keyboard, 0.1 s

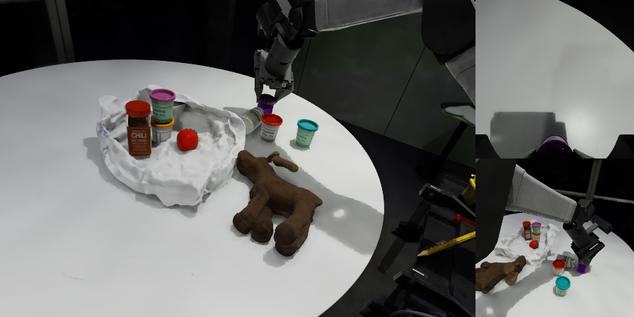R 118 303 731, -7 77 63, 99 0 11, 42. Camera 360, 8 56 82, 99 -14 0

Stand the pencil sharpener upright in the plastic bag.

> a1 r18 w2 i1 j1 x42
